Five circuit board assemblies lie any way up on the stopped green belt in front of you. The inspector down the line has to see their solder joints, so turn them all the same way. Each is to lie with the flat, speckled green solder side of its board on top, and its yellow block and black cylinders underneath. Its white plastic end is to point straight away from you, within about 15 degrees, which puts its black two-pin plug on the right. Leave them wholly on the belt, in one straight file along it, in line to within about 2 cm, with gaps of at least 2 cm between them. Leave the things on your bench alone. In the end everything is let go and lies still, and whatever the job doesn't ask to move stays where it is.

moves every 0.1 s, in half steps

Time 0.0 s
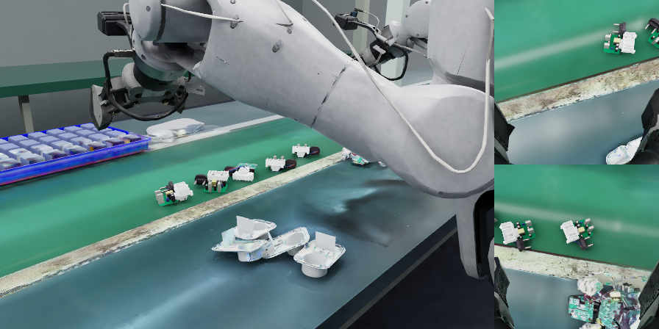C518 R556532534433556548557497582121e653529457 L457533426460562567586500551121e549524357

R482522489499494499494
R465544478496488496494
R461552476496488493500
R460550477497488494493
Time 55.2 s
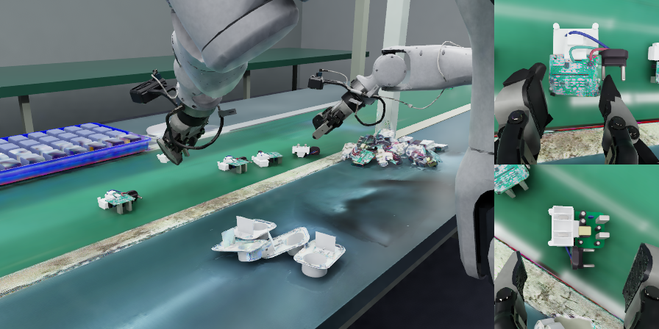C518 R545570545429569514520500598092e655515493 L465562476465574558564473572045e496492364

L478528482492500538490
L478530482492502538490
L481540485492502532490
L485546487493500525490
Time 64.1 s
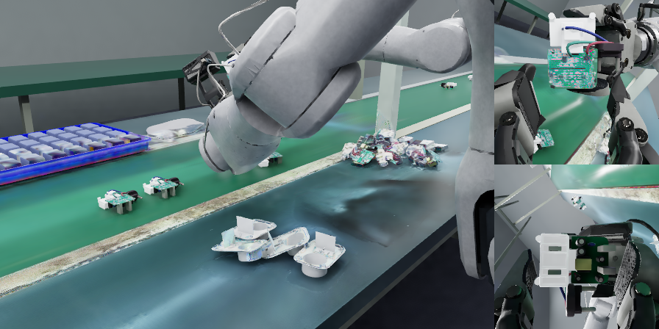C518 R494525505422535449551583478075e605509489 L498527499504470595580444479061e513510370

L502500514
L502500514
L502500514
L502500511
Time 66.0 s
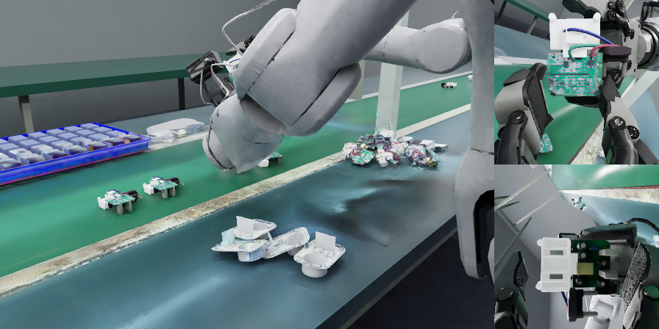C518 R494525505421535449551583478090e605509489 L499527502504470595580444479045e513510373

L496500501
hold
R523490516501498501500
R548482531504498502500
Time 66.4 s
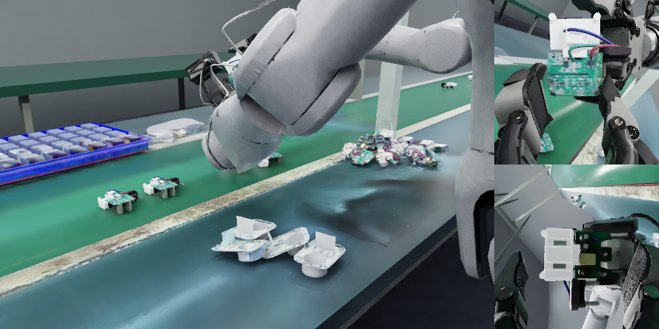C518 R496523506422535448551584479090e606509490 L499528502504470595580444479045e513510373

R562484546506498500500
R540494528
R527512524514492503500 L492514497484496501490
R529522519525482507500e528480542 L485530492470490503490
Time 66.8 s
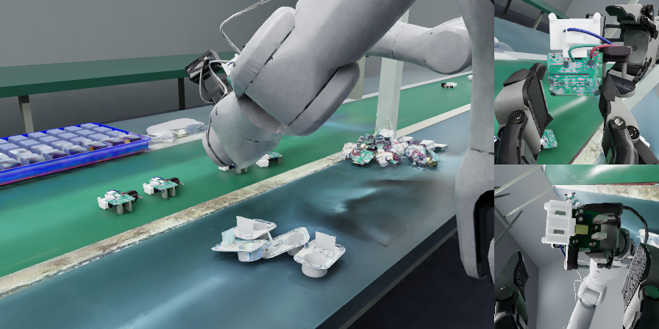C518 R504522511424536446549587489090e611509495 L497530502501478597581443486045e512510371

R527532526531480504500e527472549 L481536485465488503490
R522538526532480503500 L485538487466490502490
R516536518531480504495 L485534487467490503490
R515534516531480507495 L485536487465488503490
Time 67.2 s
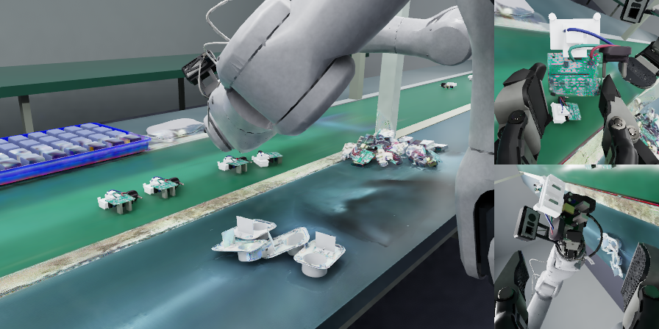C518 R508529515430545445544588516088e614504501 L493538500493503600582444508045e509508364

R515532516531480507494 L485536487465488503490
R515534516530480505500e506474527 L486534488466490504490
R514532515530478505500e506472527 L482532489466490504490
R518538522532480505500 L483532491466488504490
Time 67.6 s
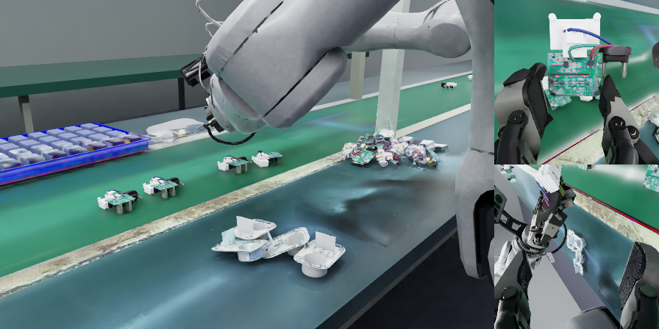C518 R511535517436554445535584542083e614499505 L489546498483529594582451530045e507505362

R515534519532480505495 L483532491466488504490e497498508
R515534516531480507495 L486532491465490503490
R514532515531480507495 L485528492467490503490
R515534516530480505500e508484514 L485528495467490503490
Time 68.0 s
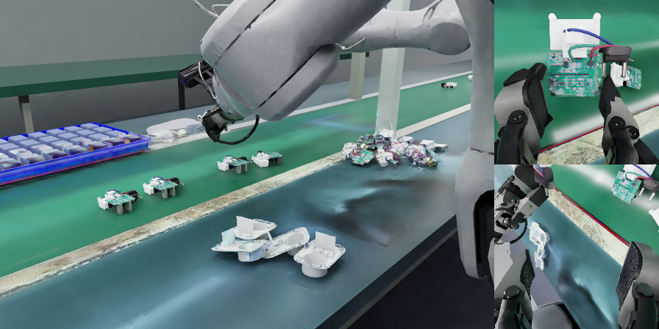C518 R513542520441562449522574564078e614498507 L486553495475551582579462548045e506504366

R514534515531480507500e509484516 L486532494466488504490
R516534520532480505500 L483532494466488504490
R516534518532478505495 L483532494466490504490
R512530516531478507495 L482532492466490504490
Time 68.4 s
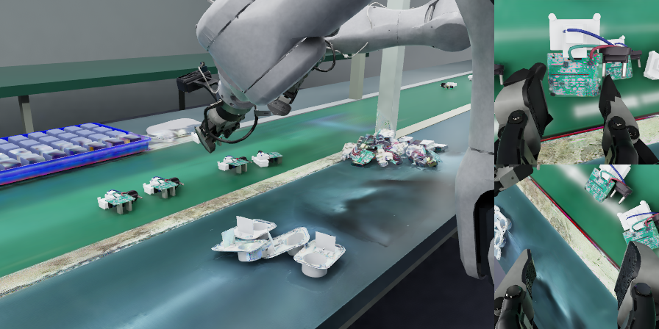C518 R516549523445571455507558581075e616496509 L482561493467570564575478562045e504501375

R514532515529480508495 L483534494466490504490
R514532515529480508500 L482538495464488506490
R517536512530478505500 L482548495467490506490
R517536512530478505500 L485558495472492505490
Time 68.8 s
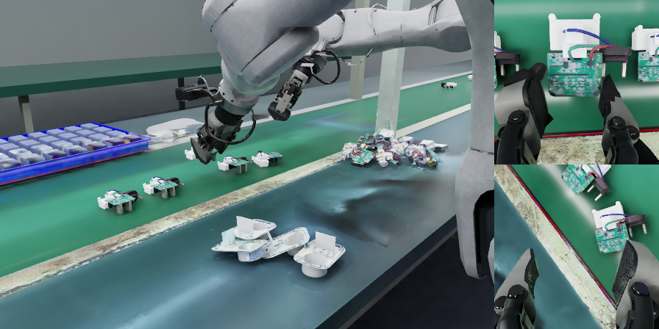C518 R518555526447577463491538592071e618496509 L479570492461581543570496571045e505498387

R511522506517488503500 L489540494483494502490e524508535
R511522506515490502495 L496536498e525520515
R510522507521486505495 L501542499
R511524506518486505500 L504550493
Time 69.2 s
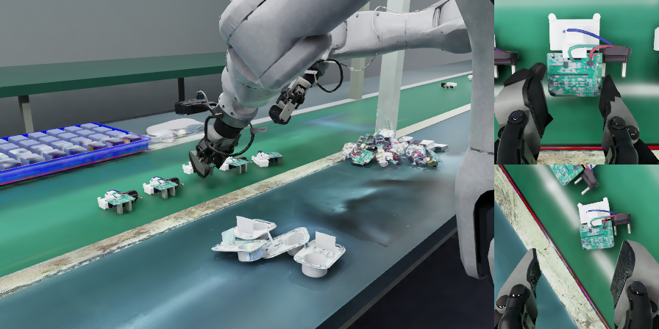C518 R520559528448580469481524595067e621497510 L478578492460583539569500572045e509500392

R512526508518486505500 L502526496
R512526508520486504500 L500510497
R513524505517488503500
R507514502510492502500
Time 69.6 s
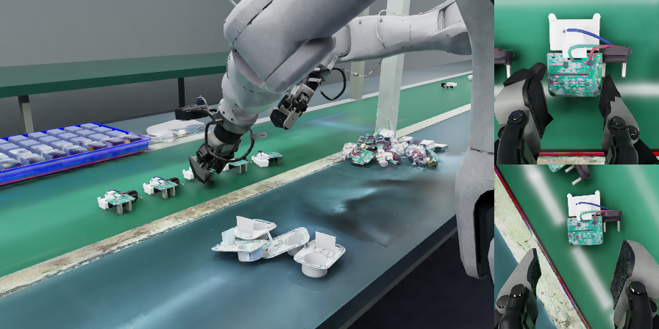C518 R521563529448582475472512595067e623498510 L478580492460583538569500572045e510501392

R507512502508494500500e510494507
R506512503510492502500e511492509
R508512509513492502500
R507512507511492503500
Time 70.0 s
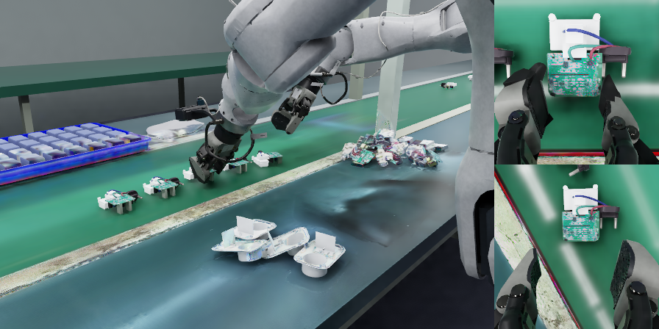C518 R522565530448583478467504594067e625497511 L478580492460583538569500572045e510501392

R506512503511492503500
R507514502507494502500
R506508500
R503504500 Le506508497
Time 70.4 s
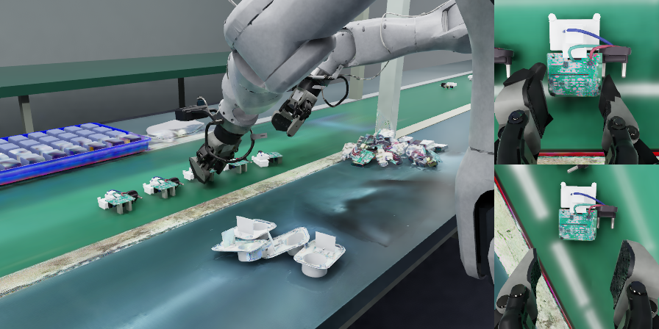C518 R523566531448583480463499593067e626497511 L478580492460583538569500572045e510502392

R503504500 Le506508497
R503504500
R503504500
hold
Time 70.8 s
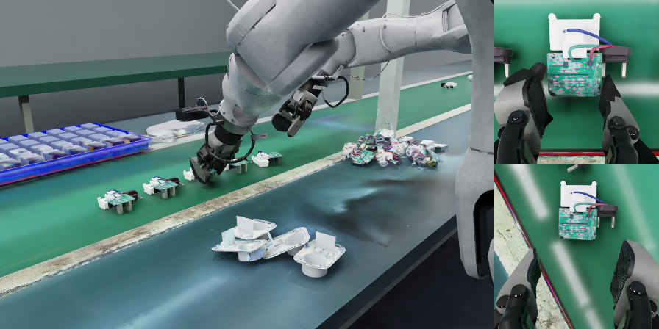C518 R523566531448583480463500593067e626497511 L478580491460583538569500572045e511502392

hold
hold
hold
hold
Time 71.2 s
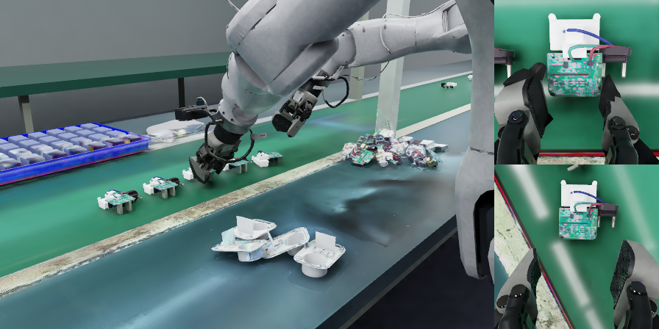C518 R523566531448583480463500593067e626498511 L478580491460583538569500572045e511502392

hold
R492528497 L501500499500500500517
R486556494500502500500 L500500500500500500517
R489544488 L500500500500500500514
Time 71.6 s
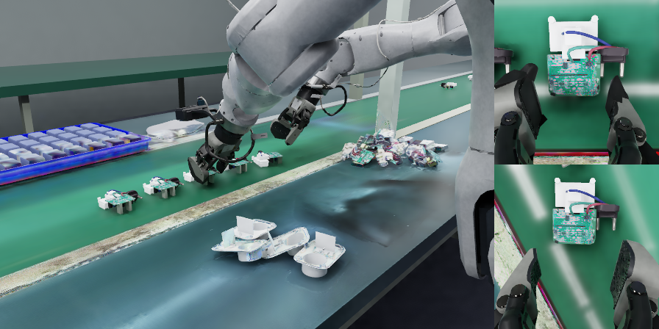C518 R522573531448583480464499593067e623499509 L478580491460583538569500572059e511502392

R488538487 L507482490
R483538494500502500500 L516468485
R486542491 L515466484
R488524492 L509480489
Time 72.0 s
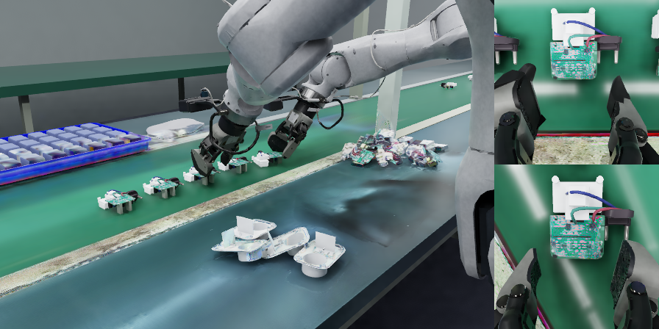C518 R520581529448583481465500594067e619500507 L481574489460583538569500572060e509502388

R493508496500500500463 L507484490
R494496500501500501463 L506484489e501508483
R494494500501500501474 L506482492e502510485
R496496501500500500486 L506488492
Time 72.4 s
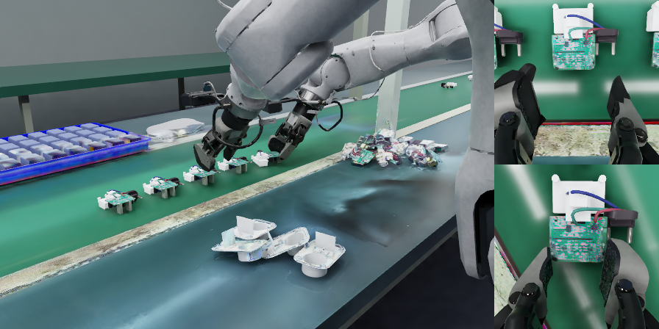C518 R520581529448583481465500594045e618500506 L482571488460583538569500572060e508503386

R497498500500502500486e498490507 L504490493
R497496500500500500486e500488508 L503490492
R500496503 L503490492
R498498504 L503490492
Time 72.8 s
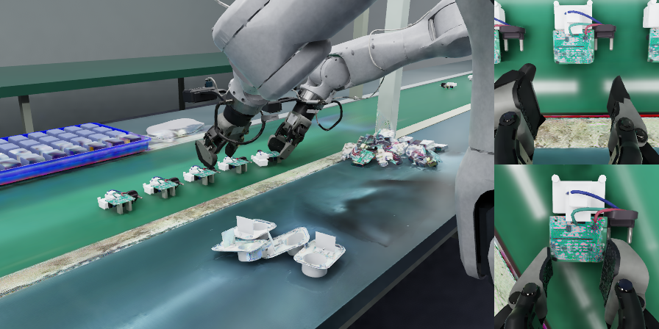C518 R520581529448583481465500594045e617499507 L483569487460583538569500572060e508502384

L502494493e507510490
L500496497e510512493
L504502499
hold
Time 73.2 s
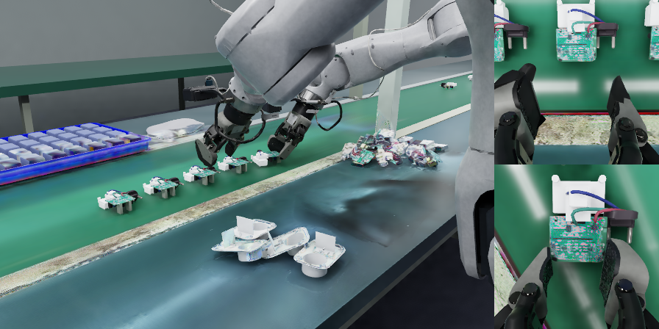C518 R519581529448583481465500594045e617499507 L483568486460583538569500573060e508504383

hold
hold
hold
R499486499500508500490 L490486477504500504515
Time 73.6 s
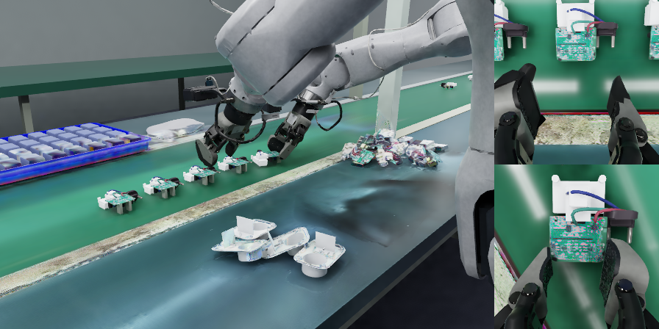C518 R519580529448583482466500594045e618499507 L484568486459583539569500572063e508504382

R497472500500516500490 L478474452508500509515
R500464497499516501490 L466470434510500510510
R504482499499510501490 L479482457505500506500e503512445
R503494500500512500490 L480482458505498506516e510514447
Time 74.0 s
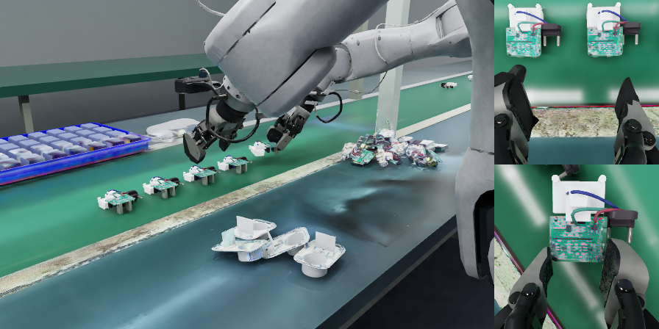C518 R518575530445583487476500597045e622500509 L479562477455578543569500572077e506505369

R501502499501520499490 L481476450510498507516
R499500496500524500490 L470472435510500510510
R502502493497514500490 L482484457505500506500
R503502494497514500490 L482482457505498506515e514506451
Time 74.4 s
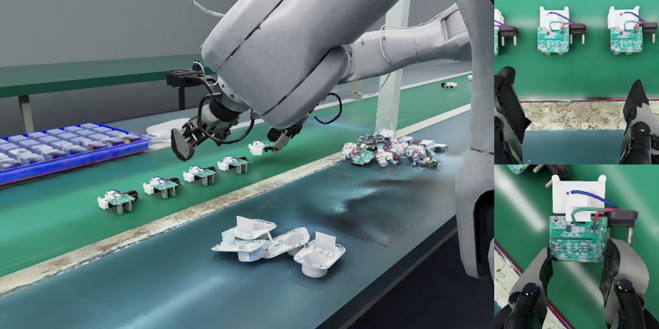C518 R518575530444583495490500600045e625502508 L475557468451572548569500572092e507505357

R500502500500520500490 L476474448508500509515e519506436
R500504497500522500490 L470472432510498510510
R503504494499512499490 L482484457505498506500
R502502493499514499490 L483484458504500504516
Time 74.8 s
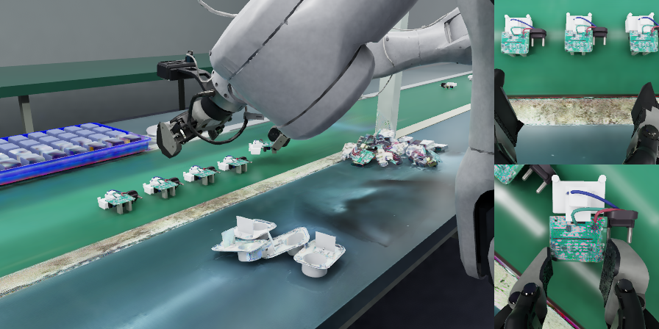C518 R517575530444583502504499600045e626503507 L471553458447567552569499572107e510504346

R499500499500520500490 L479476454507500507516
R497502494500516500490 L475478447505498509511e523494443
R499504493499512499490 L485484457505500506500e526500454
R500502494499508499490 L490494471
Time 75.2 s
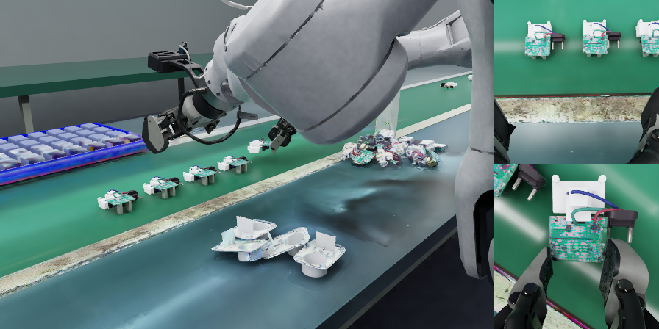C518 R517575530445583509515499599045e626505505 L467548450444562555569499572119e513503337

R497502494499518501490 L493498487
R496502496500530500490
R495502491499534499490
R492500488499536501490
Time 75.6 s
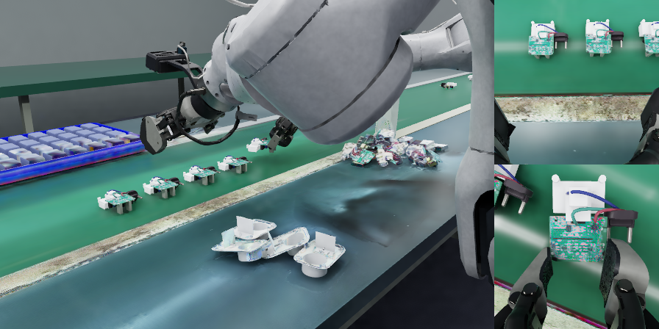C518 R516574531448583521537499593045e625507503 L467548449443561555569499572119e513503336

R492500491499536501490e484524471 Le510508502
R493502490497534500490 Le511510500
R492504488497534500490
R495506491499536501490
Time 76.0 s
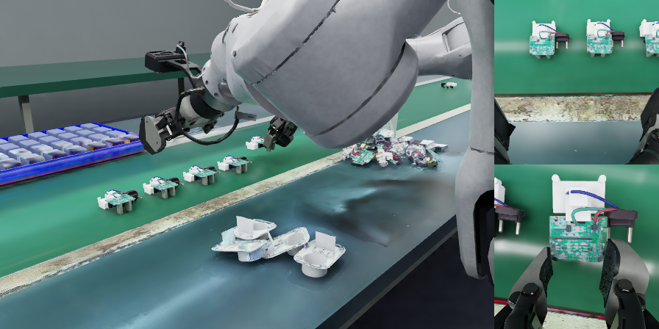C518 R515574532455583534560500580045e621510498 L466548449443562555569499572119e514504336

R496514490499524501490
R496520490499510499490
R500520497
R499516499500504500490
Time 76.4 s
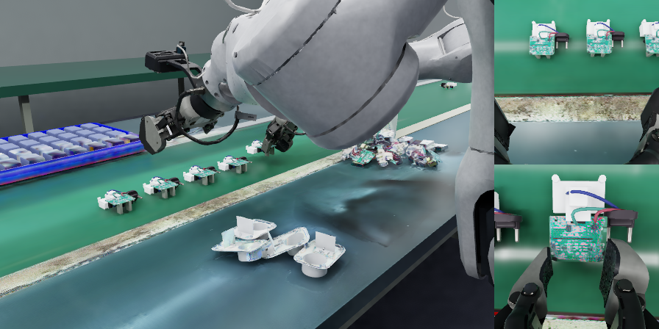C518 R515577531458583537567500574045e618512495 L466548449443562555569499572119e514504336

R500514500500506500490 Le513512502
R502518496 Le513512502
R502516496500504500490
R501510499
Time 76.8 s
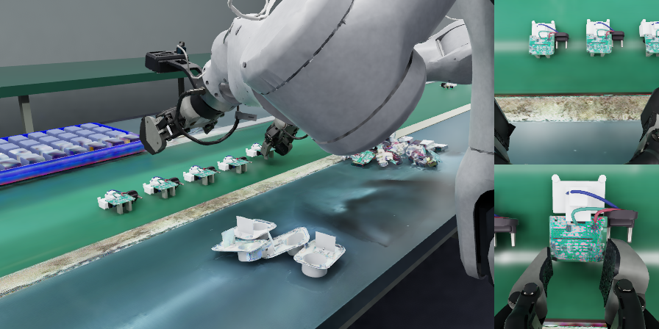C518 R515579531459583539569500572045e617512494 L467548449443562555569499572119e516505336

R501504499
hold
hold
hold
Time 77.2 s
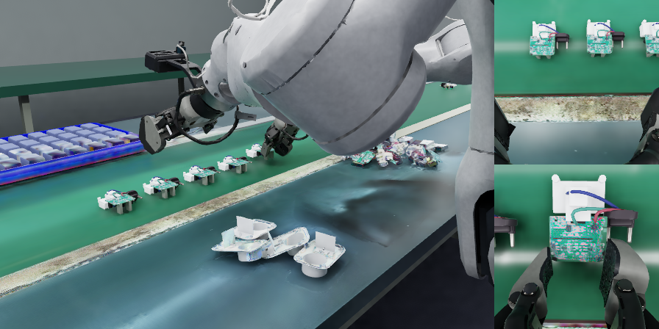C518 R515579531460583539569500572045e617512493 L466548449443561555569499572119e516505336

hold
hold
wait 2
R501502499500500500517
R500502500500500500517
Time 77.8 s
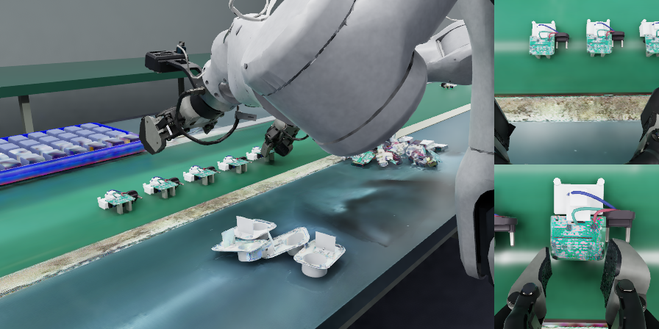C518 R515580530460583539569500572052e617513493 L466548449443562555569499572119e516505336

R500500500500500500514
hold
hold
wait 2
R519466485500500500506
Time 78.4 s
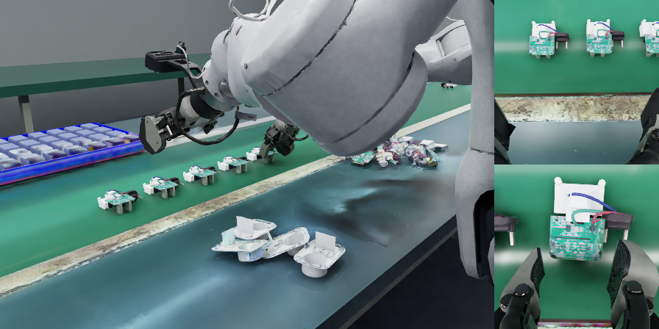C518 R515579530460583539570500572061e618513494 L466548449443562555569499572119e516505336

R536430472501500501506
R558422489507498507517
R576432508511498512514
R591446527514500512519e613512504
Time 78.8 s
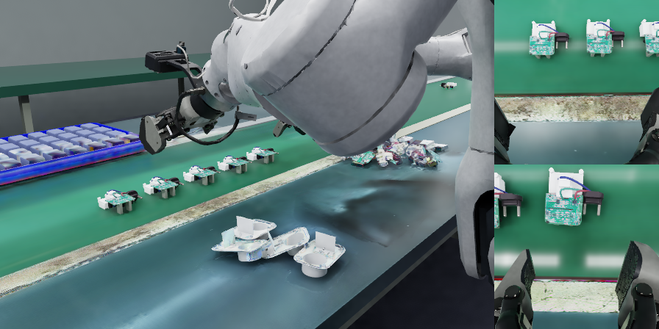C518 R526563529454578543569500572080e634512499 L466548449443562555569499572119e516505336

R591450533515500513512e613510493
R584462528512502513523
R574468527512500510517
R561474522510500507511
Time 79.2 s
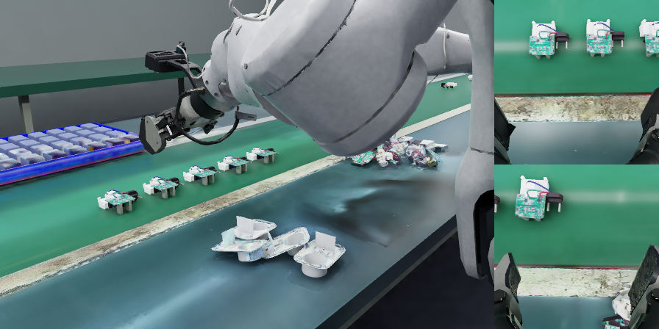C518 R541555534448569550569500572103e652513498 L466548449443562555569499572119e516505336

R539486516504500504500e543504485
R531490510504500504517e535508479
R529490508504502504516
R529490508504500504511
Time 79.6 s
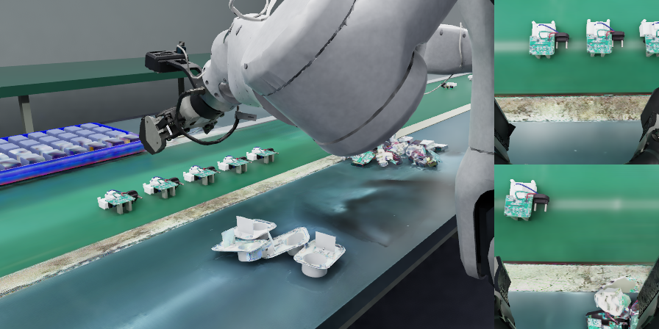C518 R547552537445565552569500572119e659513495 L466548449443562555569499572119e516505336

R525490509
R521492508503500503500
R517492506e516504485
R514496503e513508482
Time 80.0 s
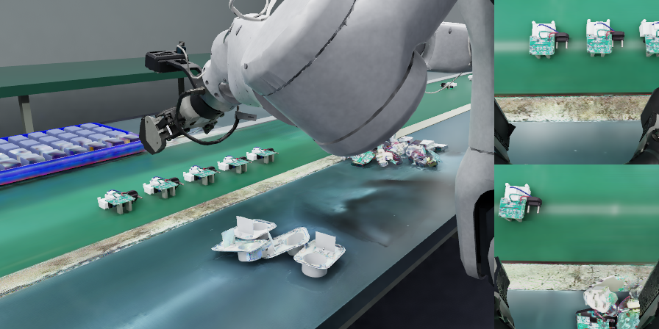C518 R550549539444563554569500572120e664512494 L466548449443562555569499572119e516505336

R513498502501500501500
R513496502
R514496503501500501500
R508498503
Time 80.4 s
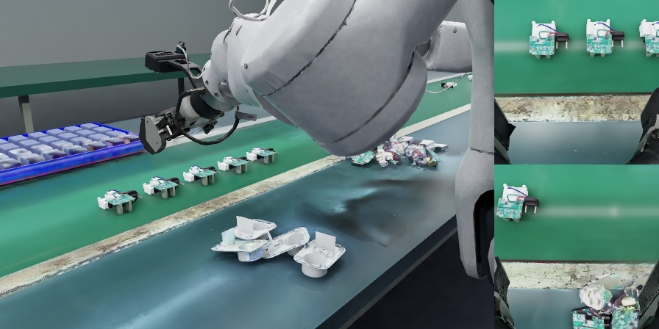C518 R552548539443562554569500572120e666512493 L466548449443562555569499572119e516505336

hold
hold
hold
hold
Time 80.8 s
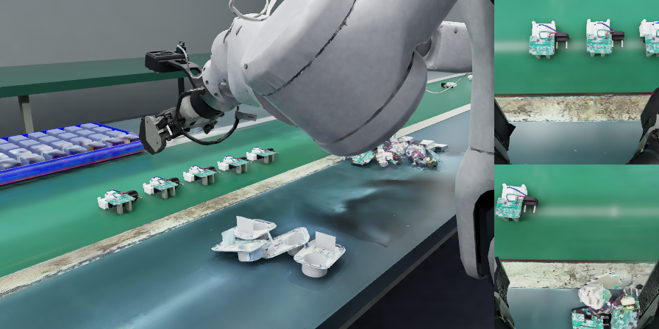C518 R553548539443562554569500572120e666512493 L466548449443562555569499572119e516505336

hold
hold
hold
hold
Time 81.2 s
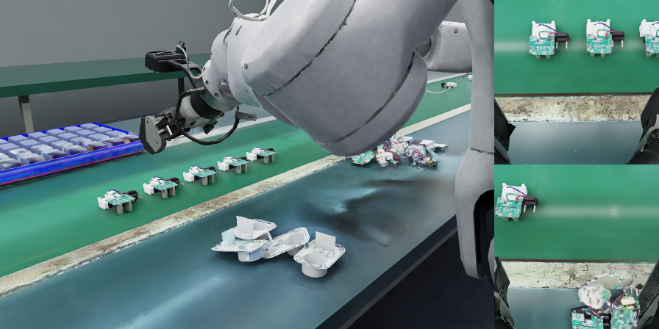C518 R553549539443562554569500572120e667512493 L466548449443562555569499572119e516505336

hold
hold
hold
hold
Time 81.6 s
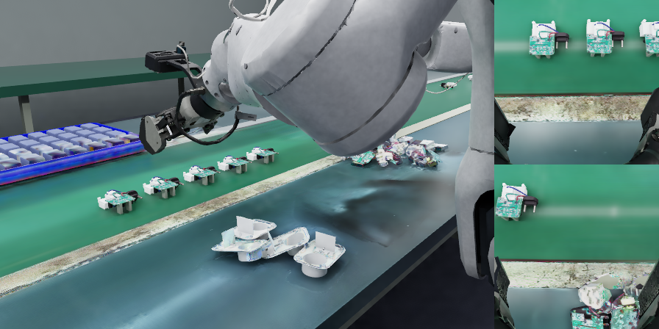C518 R553549539443562554569500572120e667512493 L466548449443562555569499572119e516505336

done
